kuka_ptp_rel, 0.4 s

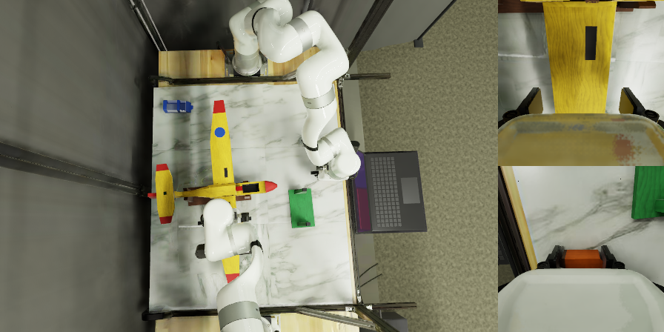R joints 32 37 -80 0 42 213, -304 -39 12, 0 0 -100, 100 -6 0, 54. L joints 13 -4 -50 -1 59 190, 91 134 157, -1 9 -100, -100 -6 1, 88. Camera 16 134 1284, -1 -17 -98, -100 3 0

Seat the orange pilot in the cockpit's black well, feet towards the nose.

R: PTP_REL {A1 0.00, A2 -0.20, A3 0.00, A4 -0.01, A5 0.21, A6 0.00}
R: GRIP(13.8)
L: GRIP(88.8)
